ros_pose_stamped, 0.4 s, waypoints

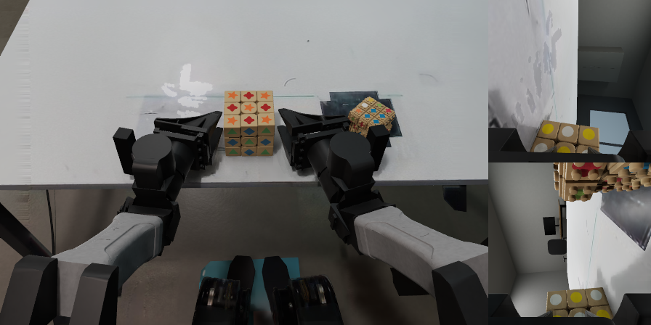R 615 -28 61, 97 22 -11, -12 0 -99, 38. L 617 92 57, 96 -26 -12, 12 -2 99, 37. Camera 110 48 629, 59 0 -81, -2 -100 -1
right_pose: {position: {x: 0.6155, y: -0.0276, z: 0.0607}, orientation: {x: -0.578, y: 0.472, z: -0.408, w: 0.526}}
right_gripper: {position: 0.0384}
left_pose: {position: {x: 0.6170, y: 0.0920, z: 0.0569}, orientation: {x: 0.591, y: 0.461, z: 0.399, w: 0.529}}
left_gripper: {position: 0.0371}

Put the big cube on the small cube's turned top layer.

right_pose: {position: {x: 0.6156, y: -0.0263, z: 0.0512}, orientation: {x: -0.585, y: 0.474, z: -0.402, w: 0.521}}
right_gripper: {position: 0.0385}
left_pose: {position: {x: 0.6152, y: 0.0922, z: 0.0457}, orientation: {x: 0.591, y: 0.474, z: 0.391, w: 0.523}}
left_gripper: {position: 0.0382}
